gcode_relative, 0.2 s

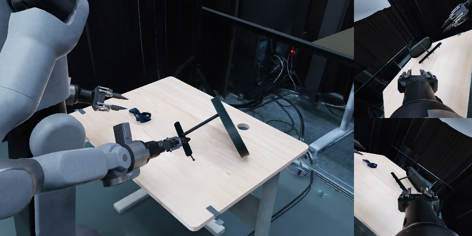R 340 -211 152, 95 11 -28, 25 -80 54, 41. L 359 133 128, 82 -49 -31, -57 -58 -58, 37. Camera -279 -893 816, 56 64 -53, 75 -66 0

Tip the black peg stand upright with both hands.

T1 G91 G1 X7.6 Y-1.3 Z3.1 A-4.6 B-3.4 C1.7 S40.3
T2 G91 G1 X8.8 Y-12.3 Z0.2 A4.5 B-5.0 C-4.5 S36.4
